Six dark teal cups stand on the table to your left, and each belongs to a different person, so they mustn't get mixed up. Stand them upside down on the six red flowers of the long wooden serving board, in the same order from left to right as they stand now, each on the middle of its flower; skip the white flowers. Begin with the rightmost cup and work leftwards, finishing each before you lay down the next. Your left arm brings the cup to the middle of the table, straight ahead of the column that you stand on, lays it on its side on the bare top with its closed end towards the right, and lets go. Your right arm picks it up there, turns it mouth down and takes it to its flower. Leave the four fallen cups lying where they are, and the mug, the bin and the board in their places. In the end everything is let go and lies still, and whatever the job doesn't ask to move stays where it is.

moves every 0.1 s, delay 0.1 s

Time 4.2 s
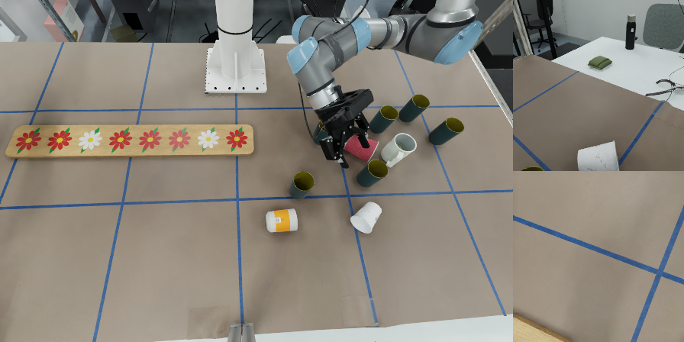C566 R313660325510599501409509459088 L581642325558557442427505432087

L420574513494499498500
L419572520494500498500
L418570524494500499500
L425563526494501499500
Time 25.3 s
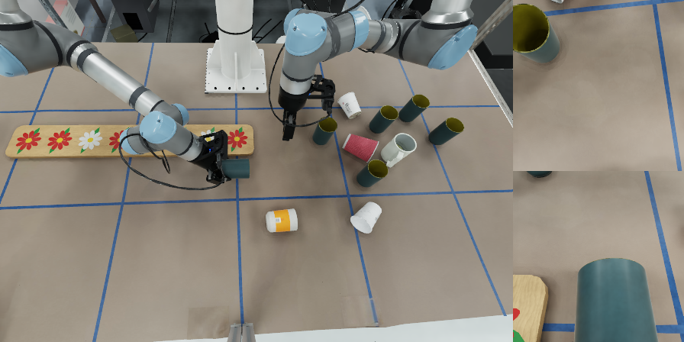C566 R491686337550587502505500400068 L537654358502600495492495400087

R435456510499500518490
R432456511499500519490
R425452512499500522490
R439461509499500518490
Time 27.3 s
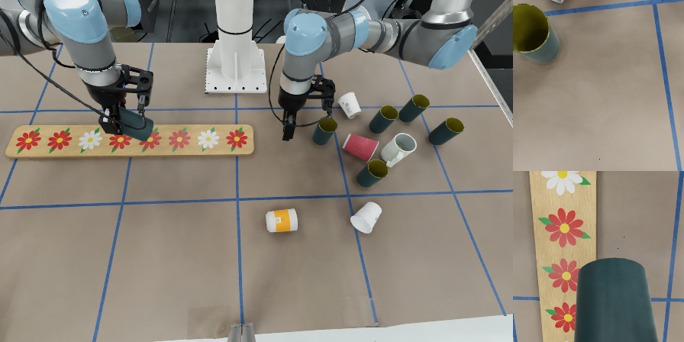C566 R420638348478597499506500400068 L537654358502600495492495400087

R495496500
R497497499
R498498499
R499498499
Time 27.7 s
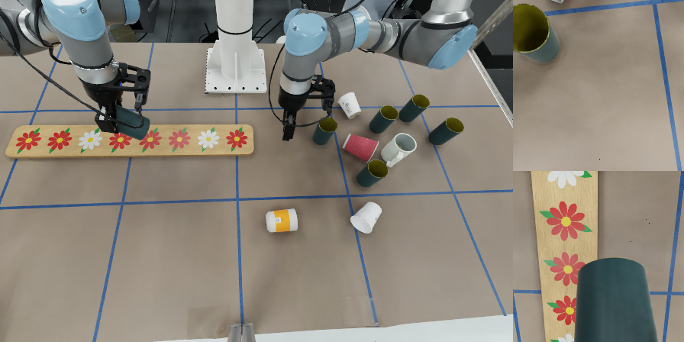C566 R418637348476597499506500400068 L537654358502600495492495400087

R499498499
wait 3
R492504499499501501490
R473517498499501505490
R443535497498502511490
R406554498498503517490
R368570502498503524490
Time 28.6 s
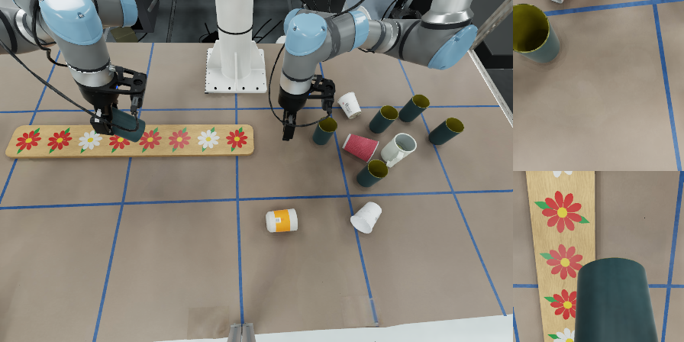C566 R412640348472596498505499400068 L537654358502600495492495400087

R387558504499502520490
R363561511499502524490
R397543510499501518490
R369545518499501523490
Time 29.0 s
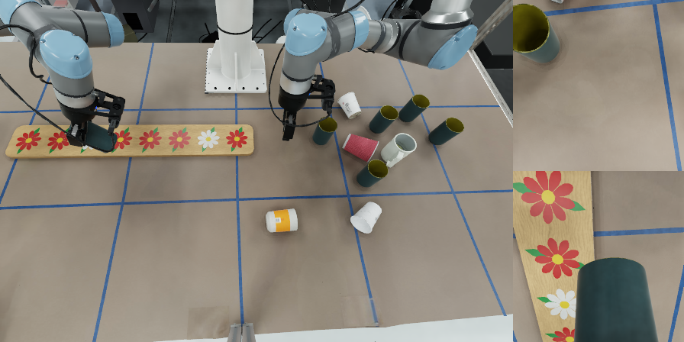C566 R383655348456590497503498400068 L537654358502600495492495400087

R399533515500500518490
R370533524500500523490
R399524520500500517490
R374522529500499521490
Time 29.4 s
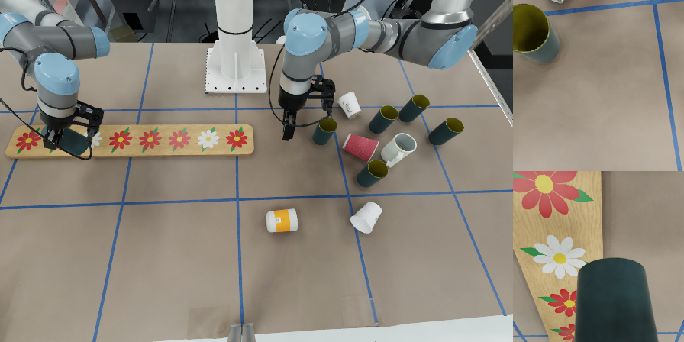C566 R352665352440580497502498400068 L537654358502600495492495400087

R360516536500498524490
R385511531500498520490
R381504534501498520490
R394499533501498518490
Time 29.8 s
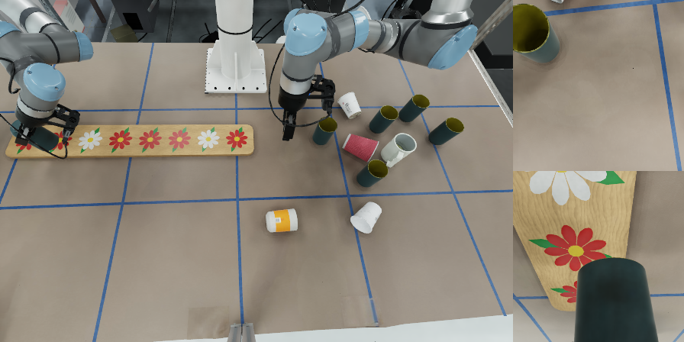C566 R326668358428569496504498400068 L537654358502600495492495400087

R412496528501498515490
R437496521501499511490
R461497514501499507490
R479499508500499504490
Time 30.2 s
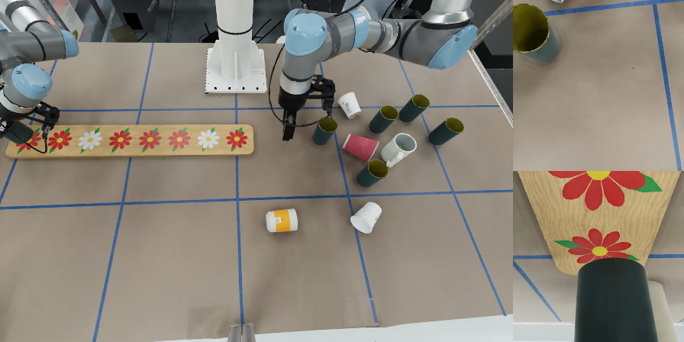C566 R305668364420560495505500400068 L537654358502600495492495400087

R489500505
R494501503
R497501502
R498501501
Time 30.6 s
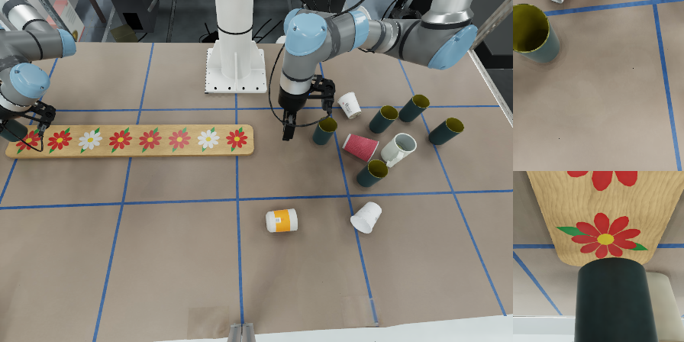C566 R302668365419558495506500400068 L537654358502600495492495400087

R498501501
R498500501
R498500501
R498500501
R498500501
R498500501
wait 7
L504505502500500497500
L514517510500499490500
L530534522499499480500
L548548536499500468500
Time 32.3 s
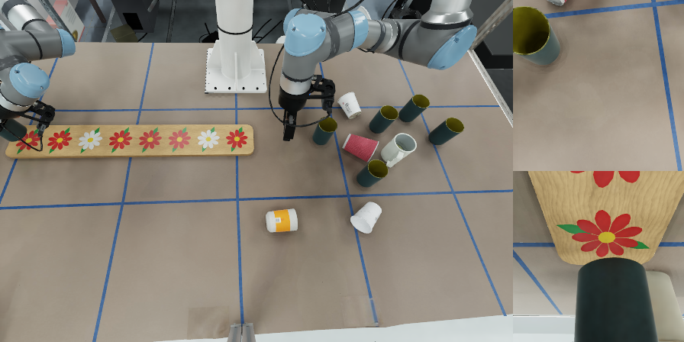C566 R301668366418558495506500400068 L538655358505600494492495400087

L564554549497502458500
L575552557496506450500
L578541559495511447500
L572527555495516448500
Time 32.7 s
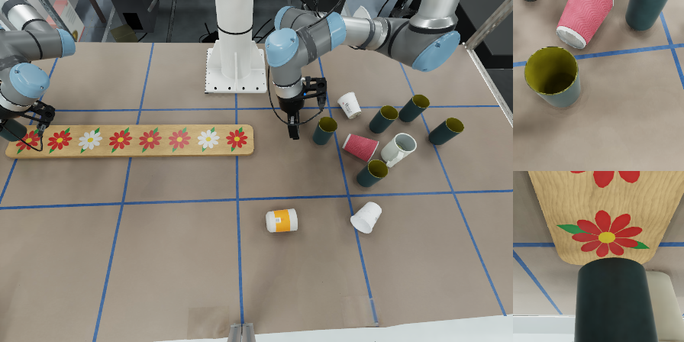C566 R301668366418558495506500400068 L552667368535593492490496401087

L560514546495518455500
L544505534496516465500
L528501522498512477500
L516500513499507486500
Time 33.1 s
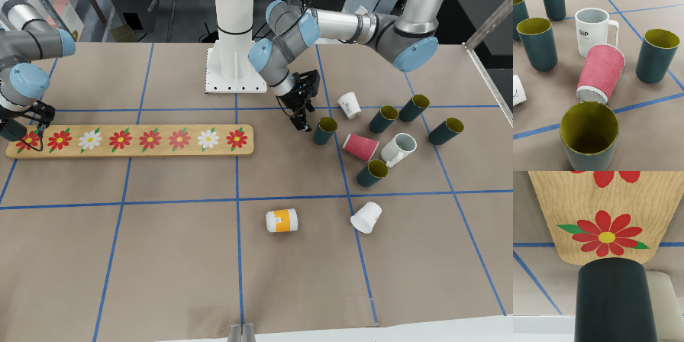C566 R301668366418558495506500400068 L566672380566573483476498403087

L509500507499504493500
L505500504500502496500
L503501502
L502501501
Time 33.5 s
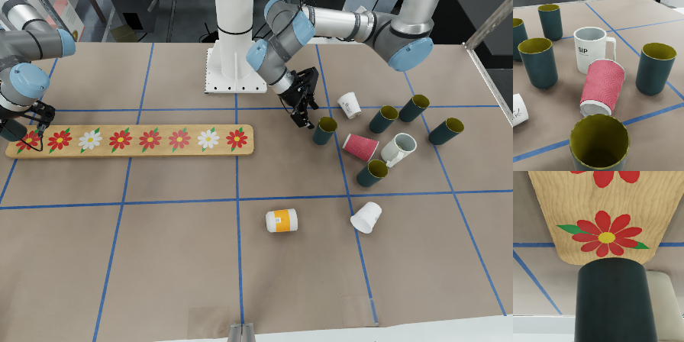C566 R301668366419558495506500400068 L569672382571568479472500404087

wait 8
R500504501 L504503500
R500508501 L508507499
R500512501 L511510499
R499514501 L513513498
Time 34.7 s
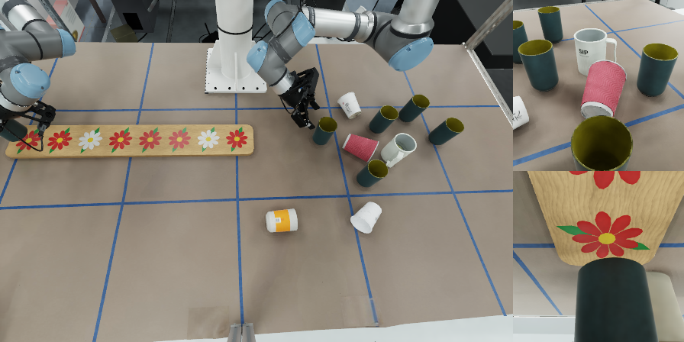C566 R301668366419558495506500400068 L570673382571567479471500404087

R499515501 L515514497
R499516501 L516514496
R499516501 L516514495
R500516501 L516515495
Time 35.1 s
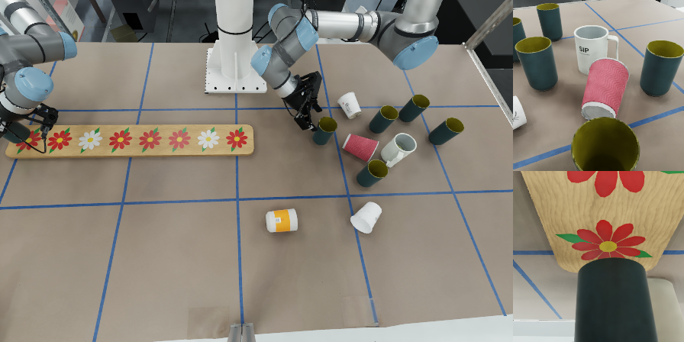C566 R301672366418558495506500400068 L574676382571567479471501404087

R500516501 L516515495
R500516501 L516515494
R499516501 L516515494
R499516501 L516514494
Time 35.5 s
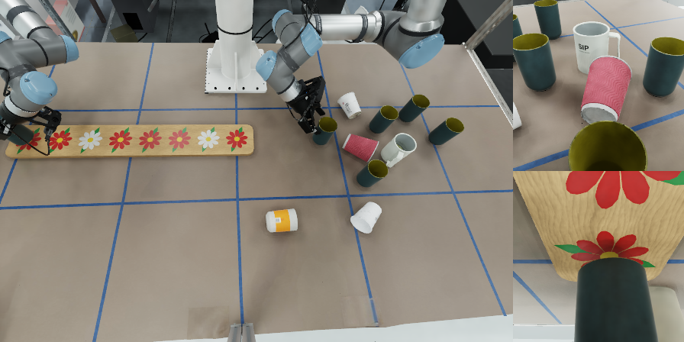C566 R301675366418558495506500400068 L578680381571567479471501404087

R499514500 L516514494
R500513500 L516514494
R500510500 L514512495
R500508500 L512510495
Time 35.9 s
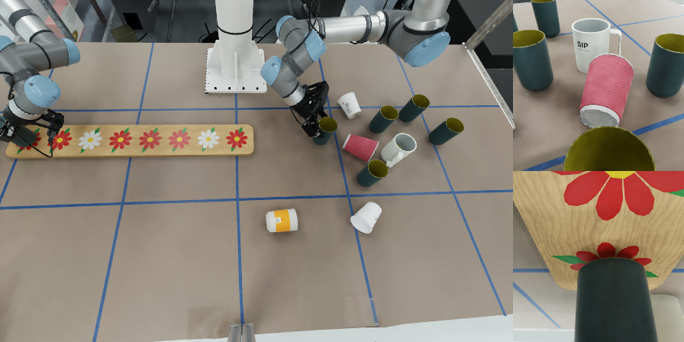C566 R300679366418558495506500400068 L581683380571567479471500404087

R500505500500500500520 L508507496500500500460
R500503500500500500520 L505504497500500500460
R500502500500500500520 L502502498500500500460
R500501500500500500520 L501501499
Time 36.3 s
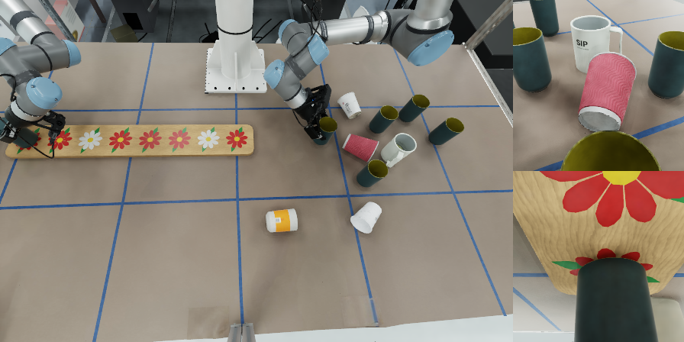C566 R300680366418558495506500400068 L584685379571567479471501404078

R500501500501500500520 L500500499499500501460
R500501500501500500505 L500500499499500501460
L500500499499500501460
L500500499500500501460
